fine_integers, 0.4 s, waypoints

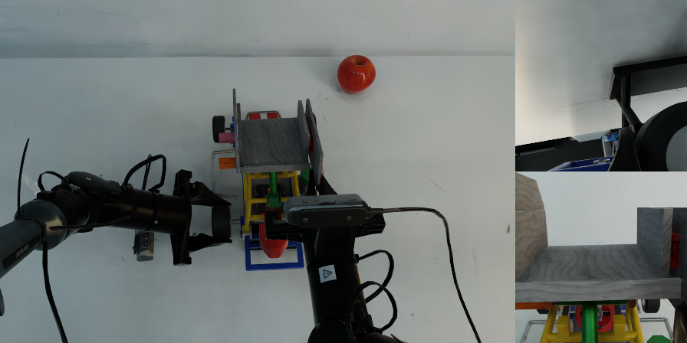R 385 -58 201, 99 5 -14, 5 -100 0, 4. L 387 78 66, 14 -79 -60, 98 5 17, 54. Camera 97 23 684, 53 0 -85, -1 -100 0
38468,-5757,20075,-23494,-566,-20400,365,38740,7823,6632,16519,15903,-6389,5376

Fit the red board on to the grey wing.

39564,-5646,19819,-23386,-629,-20456,0,38741,7823,6632,16515,15905,-6392,1346
